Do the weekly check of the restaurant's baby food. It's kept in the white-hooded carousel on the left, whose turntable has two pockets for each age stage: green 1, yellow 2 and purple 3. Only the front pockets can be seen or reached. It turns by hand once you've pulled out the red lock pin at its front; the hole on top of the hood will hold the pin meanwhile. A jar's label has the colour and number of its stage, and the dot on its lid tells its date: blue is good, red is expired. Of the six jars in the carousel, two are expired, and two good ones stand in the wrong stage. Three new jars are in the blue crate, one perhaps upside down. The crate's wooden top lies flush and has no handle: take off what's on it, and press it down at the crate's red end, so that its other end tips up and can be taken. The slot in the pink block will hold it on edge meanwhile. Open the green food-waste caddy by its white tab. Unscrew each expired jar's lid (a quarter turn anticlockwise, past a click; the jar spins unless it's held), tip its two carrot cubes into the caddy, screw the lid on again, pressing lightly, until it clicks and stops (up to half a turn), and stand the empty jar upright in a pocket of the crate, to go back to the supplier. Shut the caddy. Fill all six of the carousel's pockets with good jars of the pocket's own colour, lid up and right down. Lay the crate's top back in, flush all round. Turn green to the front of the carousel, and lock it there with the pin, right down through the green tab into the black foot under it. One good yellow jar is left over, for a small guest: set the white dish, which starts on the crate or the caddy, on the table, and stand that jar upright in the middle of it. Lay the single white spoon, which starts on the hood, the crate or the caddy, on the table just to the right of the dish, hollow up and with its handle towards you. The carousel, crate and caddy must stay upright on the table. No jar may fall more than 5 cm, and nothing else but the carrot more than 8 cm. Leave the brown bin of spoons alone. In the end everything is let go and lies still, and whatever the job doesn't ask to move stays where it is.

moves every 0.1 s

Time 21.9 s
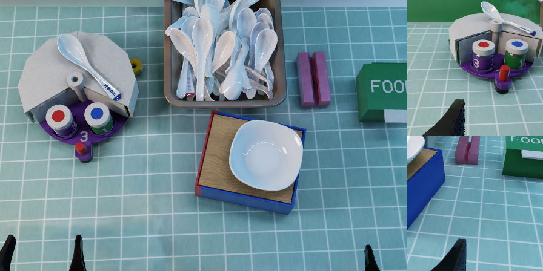C570 R583725286492541591599495510100 L441717285501525597600499499100

R494496502491500505460
R488492503482500510460
R480486509474499515460
R475484514470499517460
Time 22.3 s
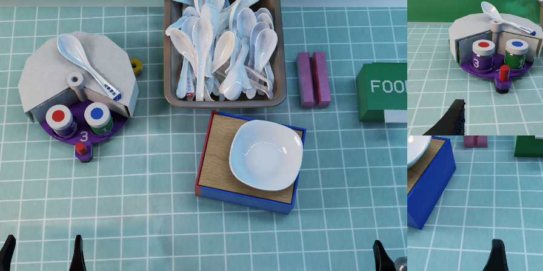C570 R579723287487559580599508510044 L441717285501525597600499499100

R470486522468499519473
R467489527468499520490
R463493534469498522500
R462496539469498522500
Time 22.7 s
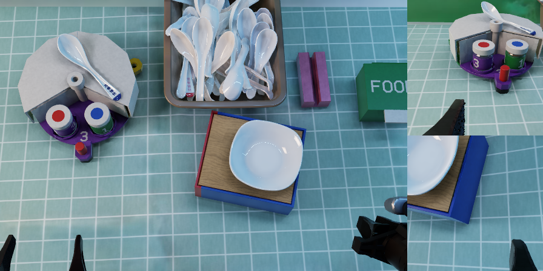C570 R568719297471579553595532503026 L441717285501525597600499499100

R460501545471498523500
R459505549472498524500
R462510548475498524500
R466512546477499523500
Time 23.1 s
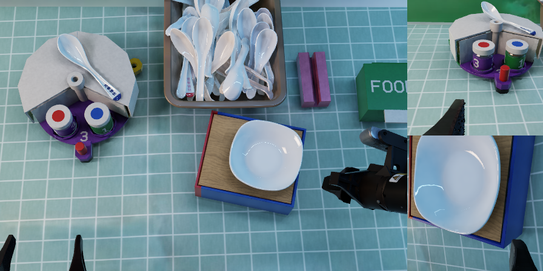C570 R556723313450583526584554489026 L441717285501525597600499499100

R475510534484499518500
R482507523489499513500
R490503512494499507500
R495500505497499504500
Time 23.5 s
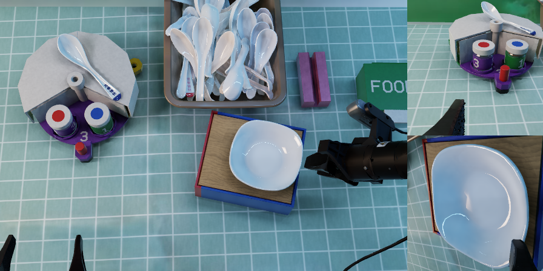C570 R550726321440578516576562481026 L441717285501525597600499499100

R497498502
R498498501
R498498501
R499498501
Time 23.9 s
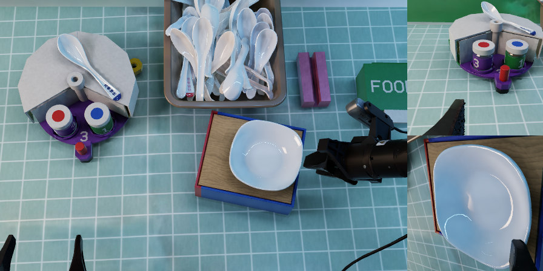C570 R550726321439578515576563481026 L441717285501525597600499499100

hold
hold
hold
hold
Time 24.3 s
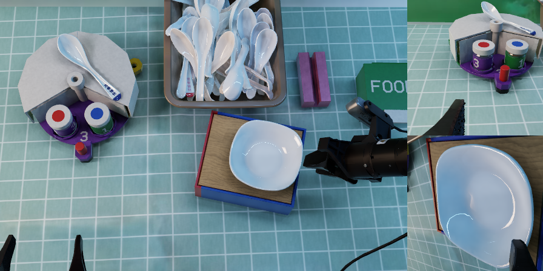C570 R550725321439578515575563481026 L441717285501525597600499499100

hold
R494508502 L502490503496504510460
R488515503 L504480507492508519460
R485520505 L506469513489512529460
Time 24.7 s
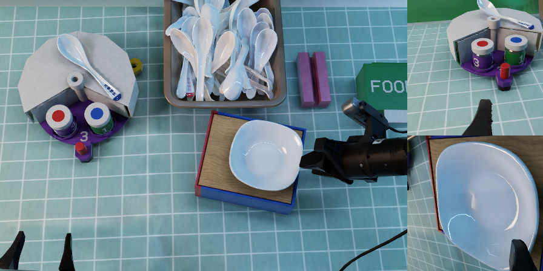C570 R547727321438577513575564481026 L441714287503531595599510494060

R484522505 L506465518487515534464
R487520505 L505469521488515532477
R489517504 L503475521489514529492
R494511502 L503478528488516531500
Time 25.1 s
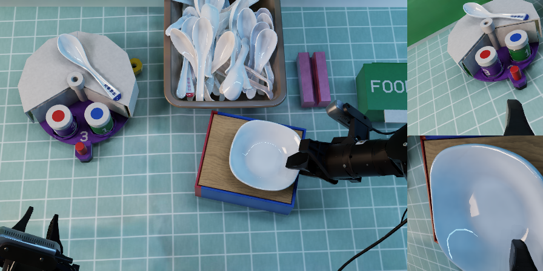C570 R543733322438577514575564481026 L442704293504546589587542474031

R498507501 L503477534486518534500
R500504500 L503479542485521537500
R501504500 L503482546485521536500
R501504499 L503489551485522537500
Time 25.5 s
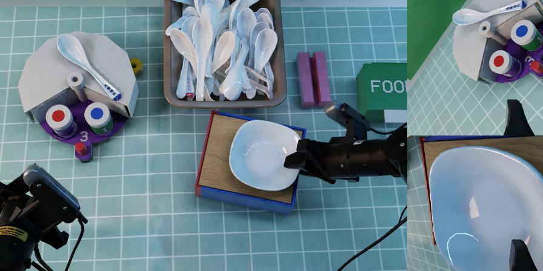C570 R542733323438577514575564481026 L442697307501563578556564447031

R501504499 L503493553485523537500
R500503499501501499474 L504500556485524536500
R500501500501500500474 L504505557484524536500
R500500500501500500489 L506511558484524536500
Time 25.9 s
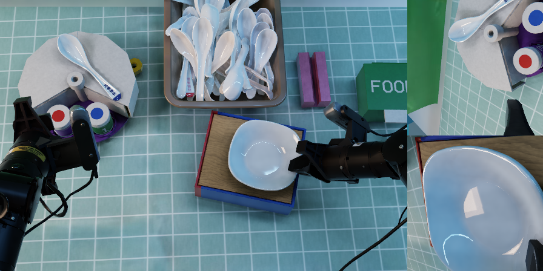C570 R543734323438577515575564481002 L443698327493576565510565425031

L506516559484524535500
R496484498 L507523558483525535500
R493469497 L507529557482525534500
R470466491501497498499 L509535554481525534500
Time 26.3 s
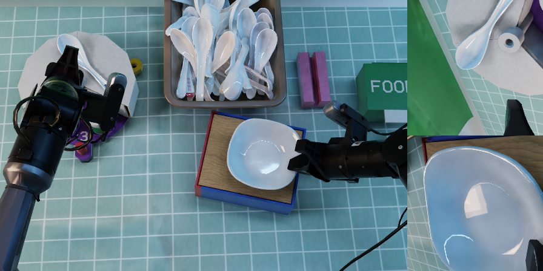C570 R541730322439578516576563481002 L444706348479583552465544417031

R449469486502494497499 L509540552481525534500
R431479479502493497499 L508541544482523531500
R424484479504495498499 L507540537484520528500
R422491482504499500499 L505529525488514521500
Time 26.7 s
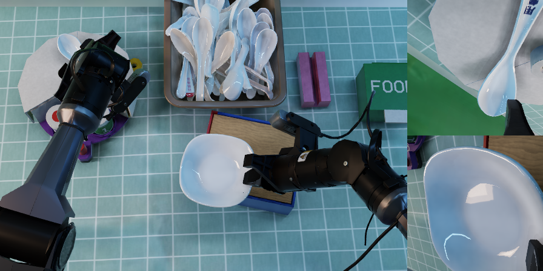C570 R518725313441580510579560489002 L447721364465583543435511425031

R421497483503500501499 L504519516491510515500
R422509484501502501499 L502507507495505508500
R423515485500504501499 L500500502498502504500
R425522486500506502499 L500498500
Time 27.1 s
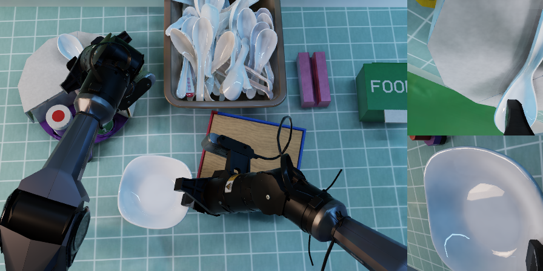C570 R492730305441580510579560488002 L448725367460582540430501429031

R425525487500507503499 L500497499
R431528489500507505499 L500497499
R436528490500507507499 L501497499
R457527496501506506499 L501498499
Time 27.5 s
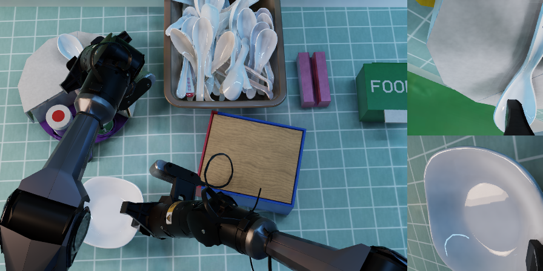C570 R471743298441580512578560483002 L448724367460582540430500429031

R474526502501504505499
R487518505502503504499
R492512508502502503499
R495504507502501502499
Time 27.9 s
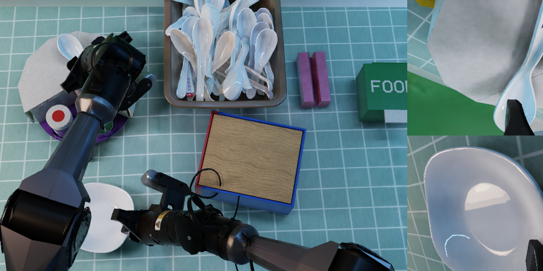C570 R467751298439578513576562481002 L448724367460582540430500429031

R497499505
R498498504
R498498504
R498498504
R498498503
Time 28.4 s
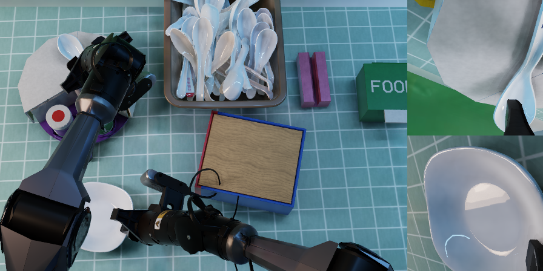C570 R467751298439578513576563481002 L448724367460582540430500429031

R498498503
R499498503
R499498502
R500499502
R500499502
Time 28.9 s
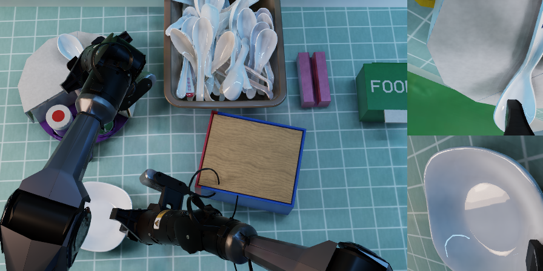C570 R467751298439578513576563482002 L448724367460582540430500429031

R500499502
hold
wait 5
L501510502500501500500
L502520504500502500500
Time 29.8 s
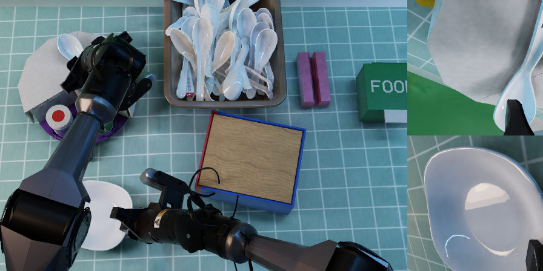C570 R467751299438578514575563482002 L448725367459582540429500429031

L502526503
L502530502
L501526501
L501521501
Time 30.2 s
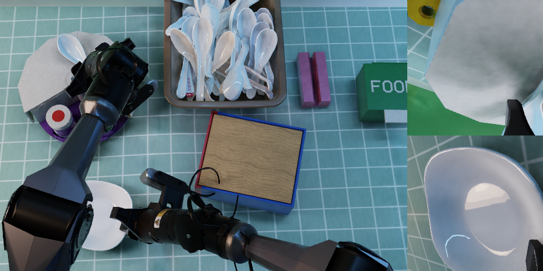C570 R467751299438578514575563482002 L448731368460582541428500430031

L500515500
L500511500
L500508499
L500508499
L500508499
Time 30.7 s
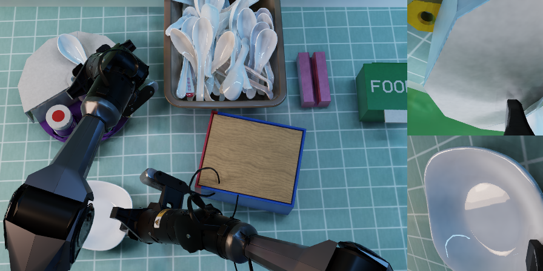C570 R467751299438578514575563482002 L448733368460582541428500430031

L500508499
L499507499
L500506499
L500506499
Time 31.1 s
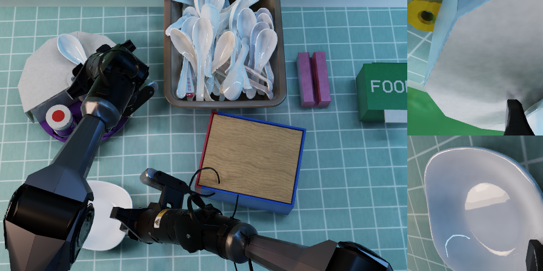C570 R467751299438578514575563482002 L448733368460581542428500430031

L500506498
L500505498
R500499499500500500521 L500505499
R500499499500500500521 L500505499
R500500499500500500514 L500505499
L500505499
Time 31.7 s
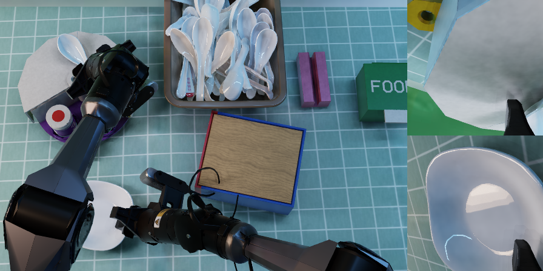C570 R467751299438577514575563482022 L448733368460581542428500430031

L500505499
L500505499
L500505499
R513486497501500500508 L500504499
R526473495501501500508 L500503499
R543462500509504501500 L500503499499500500469
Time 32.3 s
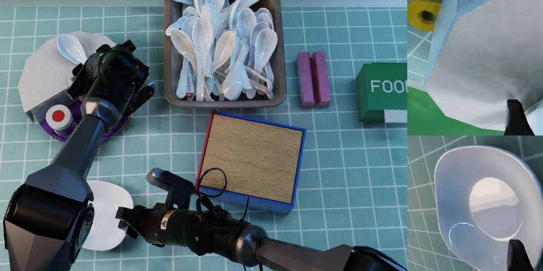C570 R471745298438576516574565482029 L448733368460581542428500430024

R556458507517507502500 L500503499499500500469
R563458513524509504500 L500503499499500500484
R564457516526509506500 L500502499499500500492
R565459517526510507500 L501489496499500500492
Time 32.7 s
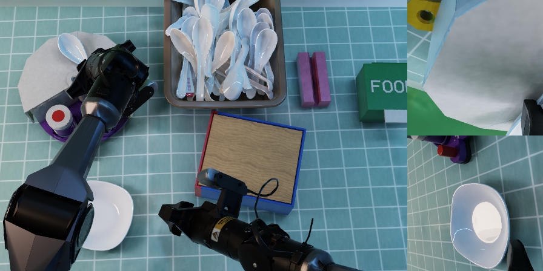C570 R491729301436566540569572492029 L448733368459581542428500430009

R567461518525510508500 L502476493499500500492
R571471518519511508500 L510480474498504502492
R573479518514512508500 L518485457498508505492
R575490517509513508500 L525494442499514506492
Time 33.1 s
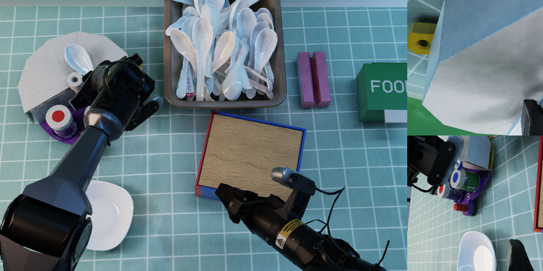C570 R516719308438549561560580498029 L453731359461582541423496436009

R575499516506514507500 L527503434500516507492
R568504513503514506500 L526509429501518505492
R560506511501513505500 L527511430503520503492
R543505507500509504500 L530509434504524499492
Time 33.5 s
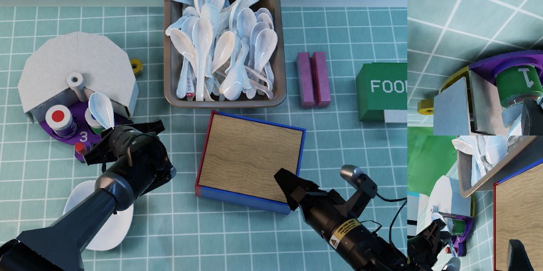C570 R539720314447542573553584490029 L462737333465581547412489454009

R529504504500506503500 L532512433503526497492
R514503501 L533510434503528494492
R506503500 L534508435503529493492
R502502499 L531512445503526492492
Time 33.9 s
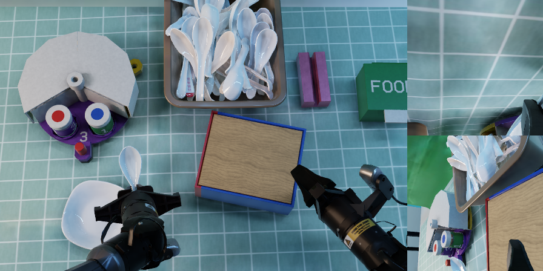C570 R544720315449541575551585488029 L472744309485583554402493483009

R501503499 L528516454502523492492
R501503498 L520518475502514493492
R501503498 L513518491503507495492
R500503499 L509514501503503497492
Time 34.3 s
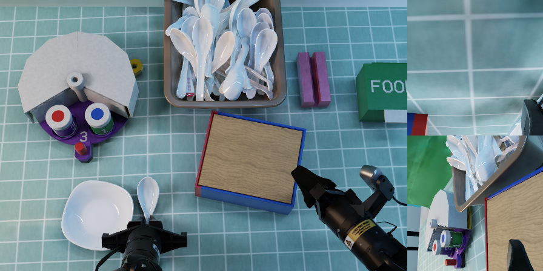C570 R544720315449541575551585488029 L477752299497583555400498498009

L507512504503502498492
L506504505503502498492
L505500504
L503501501
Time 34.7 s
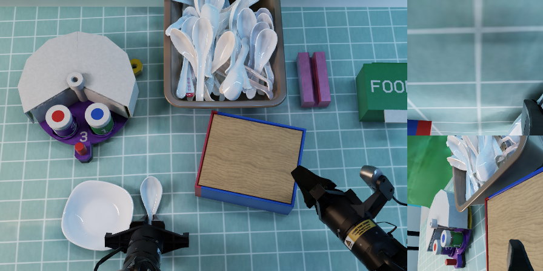C570 R544720315448541575551585489029 L478754300499582557400500499009

L502501500
L502501500
L502501500
L502501500
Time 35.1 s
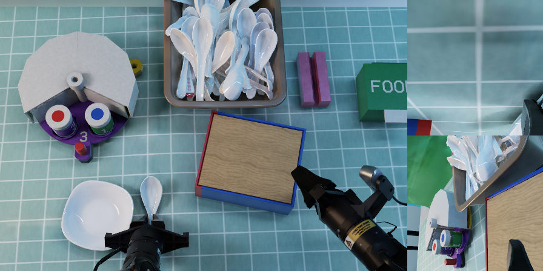C570 R544720315448541575551585489029 L478754300499582558400500499009

L502501500
L502501500
L502501500
hold
L502499500
L502497500
L502497500500501501514
L502498500500501500513
L503498501500500500509
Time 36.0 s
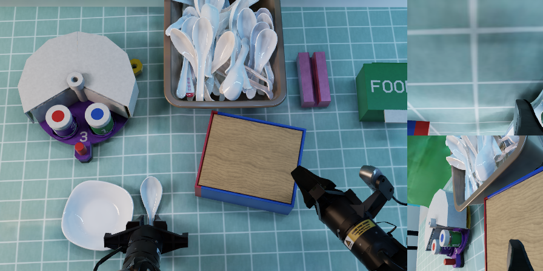C570 R544720315448541575551585489029 L477754300499582557400499499020

L504498501
L504497501
L504498501
L503482501
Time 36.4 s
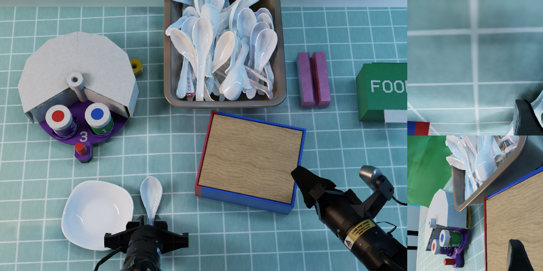C570 R544720315448541575551585489029 L477754300498582557400498499020

L502465502
L499457506501490491517
L495457510502478483517
L490462513502468476509
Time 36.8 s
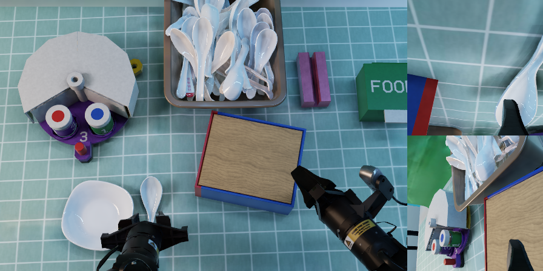C570 R544720315448541575551585489029 L478743300501583556401510488036

L487465516503463473500
L486466517503461471500
L486466517502460470500
L486466516502460470500
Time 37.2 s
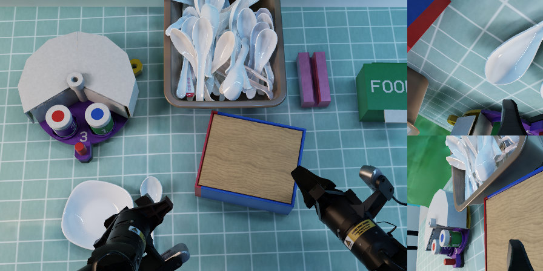C570 R544720315448541575551585489029 L474735304503581558422538451037

L486466515502460469500
L486467516502461469500
L485466516502461468500
L484467517502461468500
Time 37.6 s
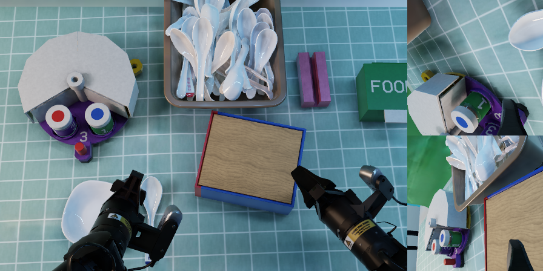C570 R544720315448541575551585489029 L469727307504580560465558426037

L483468517501461468500
L481471519500460469500
L480473520500460470500
L478479522499459471500
